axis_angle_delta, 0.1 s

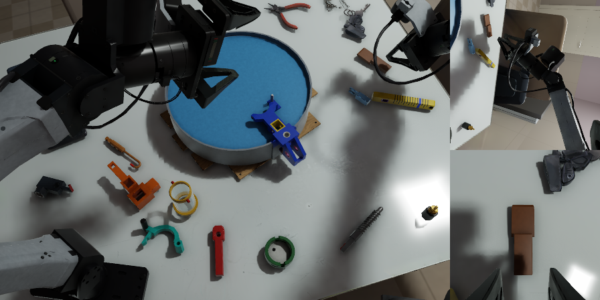R 521 -234 68, 39 46 -79, 79 -61 4, 34. L 295 62 311, 59 -69 -42, 30 -30 91, 98. Camera -88 -1 737, 46 12 -88, 13 -99 -7

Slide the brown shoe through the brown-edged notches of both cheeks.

right position: -0.2 -0.1 -2.0; rotation: 0.40 0.91 0.00 2.8; gripper: 3.4
